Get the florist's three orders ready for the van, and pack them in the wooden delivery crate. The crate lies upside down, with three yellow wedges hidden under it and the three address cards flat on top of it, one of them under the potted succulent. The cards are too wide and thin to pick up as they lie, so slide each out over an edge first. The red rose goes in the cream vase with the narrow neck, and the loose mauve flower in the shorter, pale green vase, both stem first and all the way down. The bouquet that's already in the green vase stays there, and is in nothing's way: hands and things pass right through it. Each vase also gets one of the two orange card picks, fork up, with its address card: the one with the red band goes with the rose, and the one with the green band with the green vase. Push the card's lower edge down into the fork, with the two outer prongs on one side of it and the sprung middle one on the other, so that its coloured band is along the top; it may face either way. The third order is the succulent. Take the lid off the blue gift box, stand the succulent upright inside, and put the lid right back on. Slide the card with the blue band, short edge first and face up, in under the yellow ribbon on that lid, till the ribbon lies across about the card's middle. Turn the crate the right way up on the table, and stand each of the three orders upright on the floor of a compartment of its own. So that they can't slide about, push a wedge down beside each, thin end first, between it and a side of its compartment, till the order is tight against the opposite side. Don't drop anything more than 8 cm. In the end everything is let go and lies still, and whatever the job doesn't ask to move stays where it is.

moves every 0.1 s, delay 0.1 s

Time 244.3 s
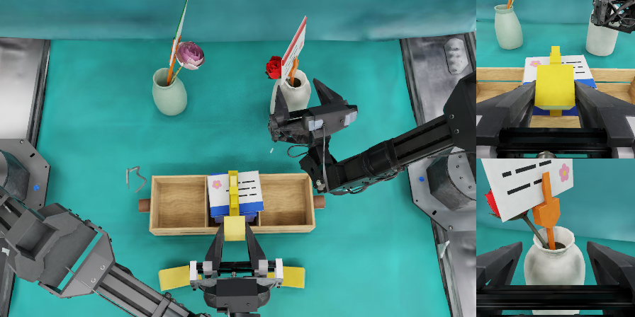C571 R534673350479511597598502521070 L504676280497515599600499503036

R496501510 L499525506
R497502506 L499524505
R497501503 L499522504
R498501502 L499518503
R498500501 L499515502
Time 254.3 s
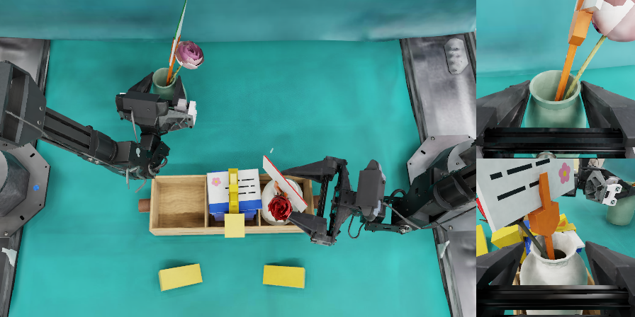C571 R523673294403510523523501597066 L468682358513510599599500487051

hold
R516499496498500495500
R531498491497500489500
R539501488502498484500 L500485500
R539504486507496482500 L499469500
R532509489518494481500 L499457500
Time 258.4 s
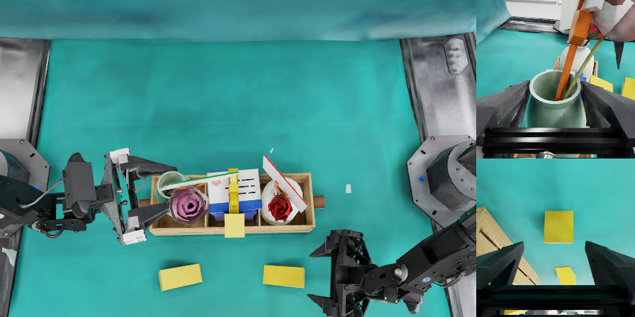C571 R539693258453588506489501401066 L481662294596510525525500403051

R498500497
R499500498
hold
hold
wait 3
R494511500500500500488 L500505499
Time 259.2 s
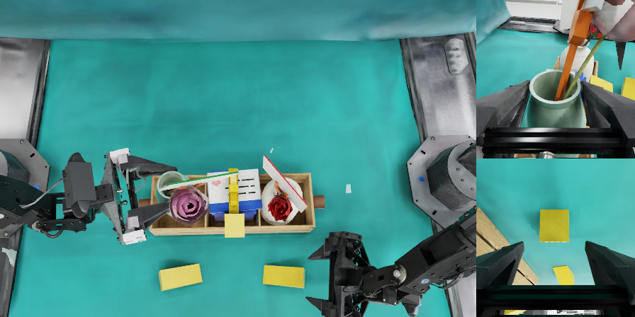C571 R539693257453588505489500401066 L481662294596510525525500403051

R489521502499500500488 L500511500
R488524503500500499493 L501516499
R489521503 L501518500501500501490
R492515501 L501521500
R494511501 L500525501
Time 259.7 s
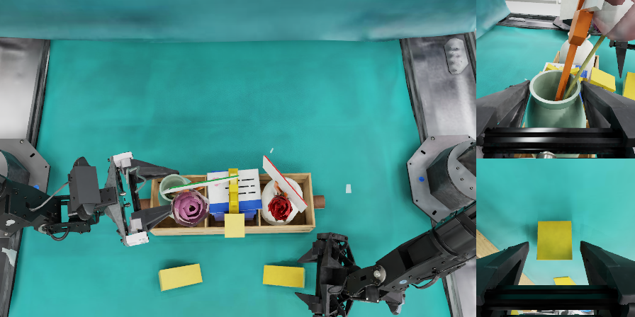C571 R535701257453588505488499401055 L481667293596510525525500403051

R497505501 L500525501
R498502501 L500525501
L502519501
L504513501
L506508501
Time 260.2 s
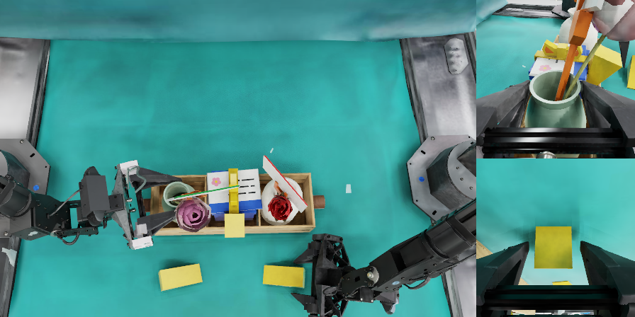C571 R533703257453588505489499401055 L481678293596511524524501403051

L508505501
L506505503
L505505503
L503503503
L503501503
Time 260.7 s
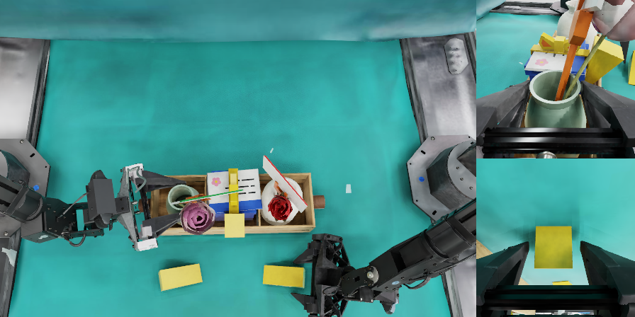C571 R533703257453588505489499401055 L483681293596511524524501403051

L502501503
L502501503
L501502503
L501501503
L501501503
L501501502
L500501502
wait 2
L499501502
hold
R501500500500500500469 L500501500500499501516
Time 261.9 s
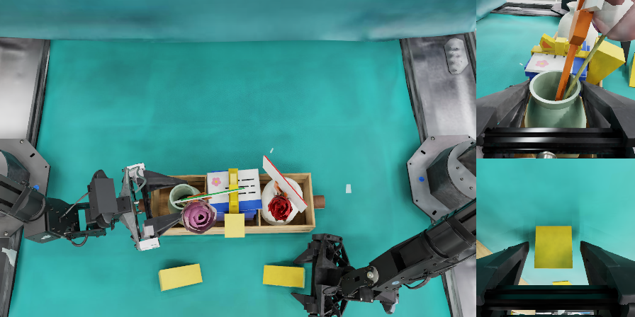C571 R533703257453588505489499401055 L483681293596510525525500403051

R500499500500500501469 L500501501500499501516
R501499500500500500482 L500500501500500500512
R501499499500499500489 L500499498
R501500500500500500489 L500499498
R500499500500500500489
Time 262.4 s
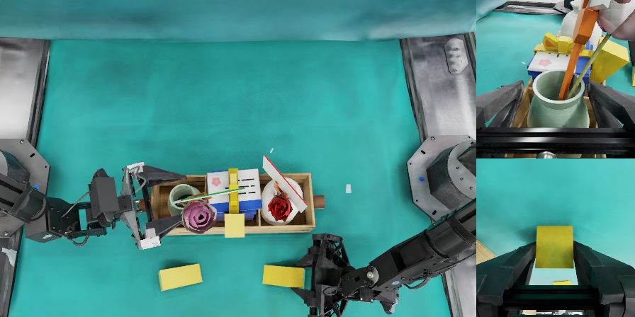C571 R533703257453588505488499401036 L483681294596511526526500403065

hold
hold
hold
L485498496498500506500
L470498492497500511500
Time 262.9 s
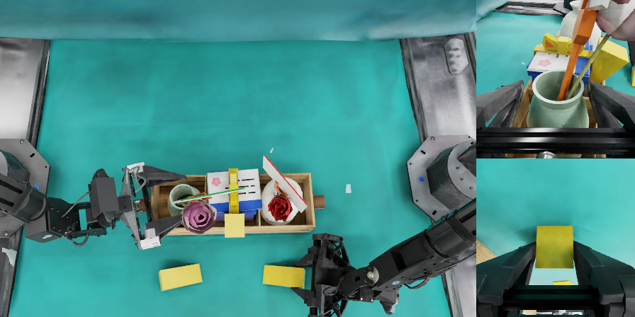C571 R533703257453588505488499401036 L483681294596512526526500403065

R500485500 L464494488501501514500
R500470501 L466494489506501514500
R505463499493505501490 L477493489516502514500
R508461496486510501490 L485493489523504513500
R519468496476518499490 L492493489528505514500
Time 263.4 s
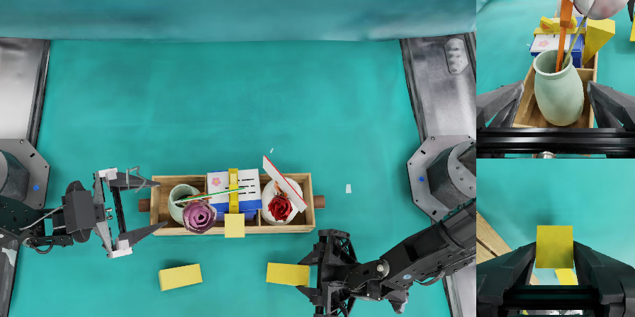C571 R535693257453588502486495401036 L471678289592527527522519404065

R527474499469525498490 L498491486529505513500
R528478501464530498490 L500491485528506514500
R527481502462532497490 L500492485527506515500
R524484505461534497490 L501493484525507516500
R521484507461535497490 L501493484524507517500
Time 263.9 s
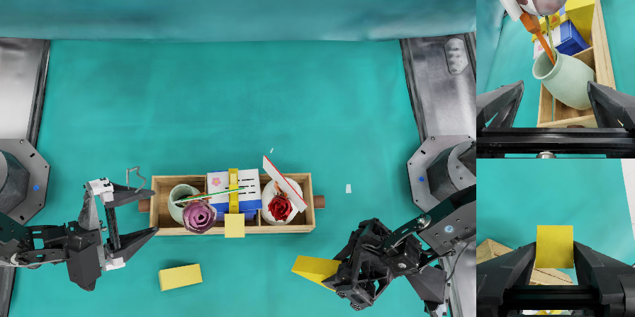C571 R546681258451584478450452428036 L469675284588535533502566425065

R516486510461535496490 L501494484523508518500
R513487513462535496490 L500495483522509519500
R508489517462536496490 L500496483521511520500
R506490519462536496490 L501496483520512521500
R501491522462537496490 L501497482518513521500
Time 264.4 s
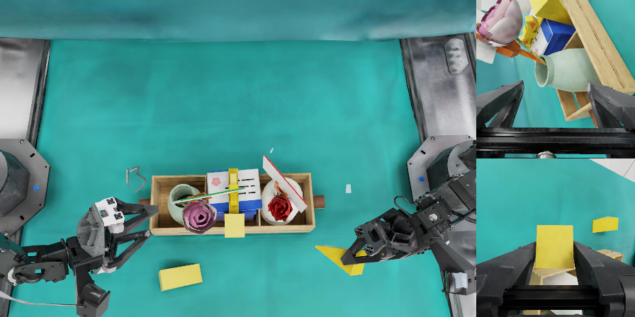C571 R553673264438568461427432498036 L469674279580547537467586461065

R497491525462537496490 L502497481516514521500
R494493529463537496490 L501499481515516522500
R491494531464538497490 L501499481514517522500
R487497536465539497490 L501499482513518522500
R484497538466540497490 L503500483512519521500
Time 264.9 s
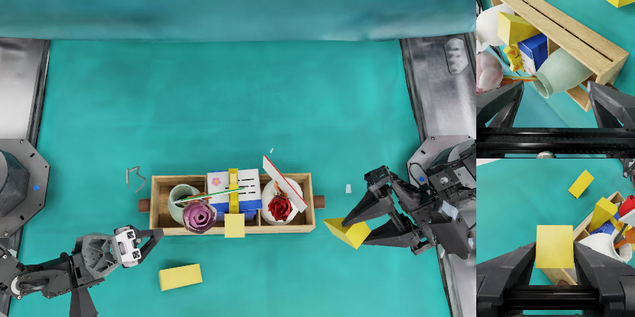C571 R552668276419549467444455570036 L468676273568564536431573502065

R481499542468540497490 L503501483511521521500
R479501543469540497490 L503504483510522521500
R482508535478531497490 L503505482509524521500
R485512526486522498490 L503507483508525521500
R488510513493512499490 L504507483506526520500
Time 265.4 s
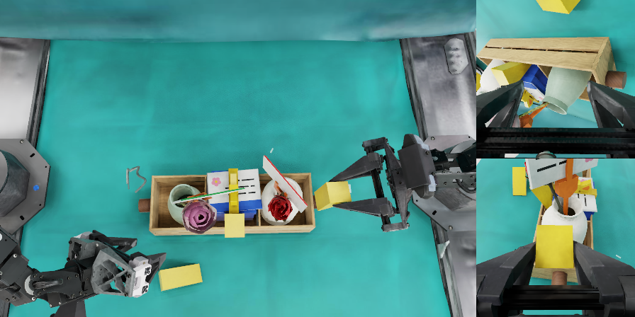C571 R545668292410543493491497600036 L467678267554579530419539544065

R492509504498505500490 L504508482505527519500
R494505500 L504508482504528517500
R496503500 L504509481503529517500
R497503499 L504511482501530516500
R497503499 L504512482500530515500
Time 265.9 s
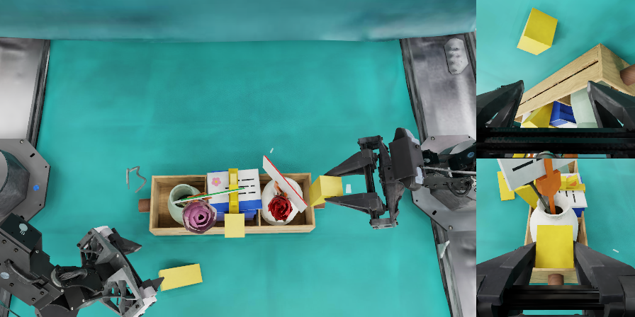C571 R543670294409542498498501600036 L467684261537591519442507581065

R497503499 L505512483498527512500
R497503499 L506512484498524510500
R498501498 L508512488497516506500
R498500499 L509513492497510503500
R498499498 L509510494497504500500
